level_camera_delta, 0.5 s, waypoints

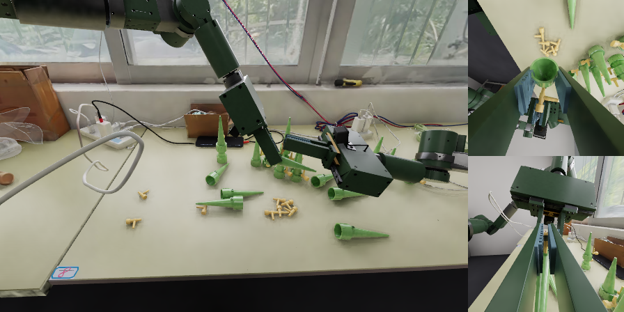R 106 213 359, -97 -22 8, 9 -1 100, 6. L 75 240 363, 49 85 -20, 8 18 98, 27. Base. Head 0 34. Camera 377, 0 56 83, 100 1 0

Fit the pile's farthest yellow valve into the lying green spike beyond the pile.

R499504500500500501497 L499501500500500500473 B500500500
